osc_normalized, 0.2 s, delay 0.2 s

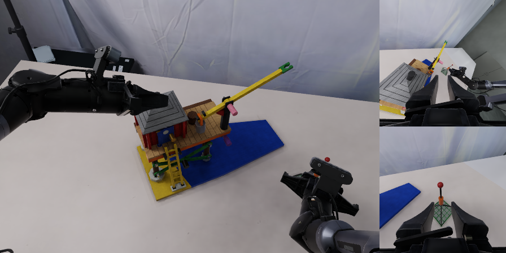R 361 -312 100, 81 -31 -49, -36 -93 0, 37. L 360 69 314, 42 -83 -36, -61 -55 57, 20. Camera -16 -55 734, 60 10 -79, 16 -99 0

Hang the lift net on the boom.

[0.000, 0.000, 0.000, 0.000, 0.000, 0.000, 0.23, 0.000, 0.000, 0.000, 0.000, 0.000, 0.000, 0.58]
